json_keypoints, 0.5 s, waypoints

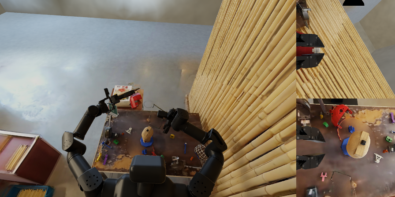R 483 -137 200, -6 23 -97, 99 -12 -9, 33. L 664 134 453, 50 -86 7, -47 -21 86, 17. Camera -99 -3 1261, 66 1 -75, 5 -100 2
{"right": {"points": [490.1, -165.2, 316.4, 457.1, -134.1, 202.2, 509.4, -140.4, 197.6]}, "left": {"points": [603.4, 237.8, 444.5, 654.9, 130.5, 468.6, 672.3, 138.1, 436.8]}}

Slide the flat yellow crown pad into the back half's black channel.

{"right": {"points": [517.8, -229.6, 227.1, 492.1, -221.1, 107.2, 542.6, -236.1, 106.9]}, "left": {"points": [603.3, 237.9, 444.4, 658.8, 132.4, 461.3, 668.2, 136.5, 444.1]}}
